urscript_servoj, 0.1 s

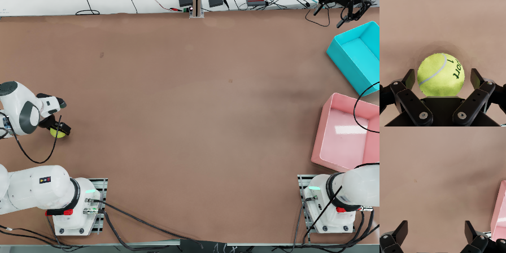R joints 5 6 -5 -95 19 89 21, 539 -431 395, -18 32 -93, -41 -88 -22, 88. L joints 13 2 12 -167 14 163 26, 285 649 27, -10 4 -99, -28 -96 0, 88. Camera -49 28 1024, 33 2 -95, -1 -100 -2
servoj([0.0865, 0.0972, -0.0815, -1.6504, 0.3328, 1.5611, 0.3747]) # right
rq_move(2) # right
servoj([0.2253, 0.0263, 0.2009, -2.9138, 0.2495, 2.8501, 0.4620]) # left
rq_move(0) # left

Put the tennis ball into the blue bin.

servoj([0.2249, 0.0364, 0.2009, -2.9100, 0.2534, 2.8535, 0.4535]) # left
